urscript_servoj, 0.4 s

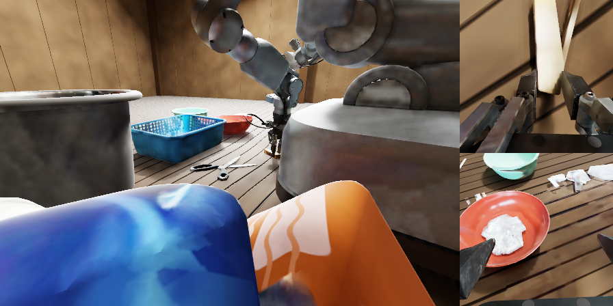R joints -109 51 48 119 51 -19 16, 382 -437 292, 80 -15 -58, -19 -98 -1, 101. L joints 29 -83 77 -82 -103 17 -60, 176 -126 18, 11 -14 -98, -50 -86 7, 24. Camera -153 670 330, 55 -76 -35, -81 -59 0
servoj([-1.9029, 0.8918, 0.8324, 2.0773, 0.8968, -0.3394, 0.2859]) # right
rq_move(0) # right
servoj([0.5145, -1.4487, 1.3483, -1.4310, -1.8021, 0.2949, -1.0435]) # left
rq_move(196) # left

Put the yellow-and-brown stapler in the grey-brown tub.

servoj([0.4556, -1.3381, 1.2491, -1.6521, -1.8790, 0.3408, -1.1887]) # left
rq_move(255) # left
